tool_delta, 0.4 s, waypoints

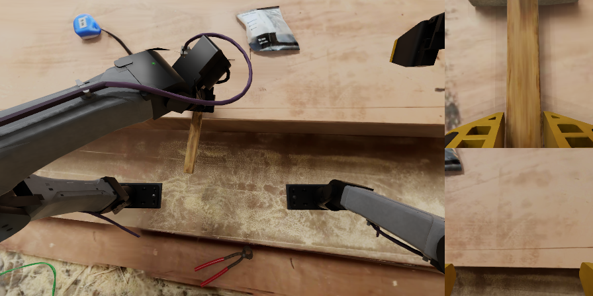R 356 268 217, 1 88 47, 100 -1 -1, 93. L -70 448 224, 4 90 43, 99 1 -12, 24. Camera 616, -1 98 17, 100 1 0

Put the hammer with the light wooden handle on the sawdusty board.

L509494450499497501476
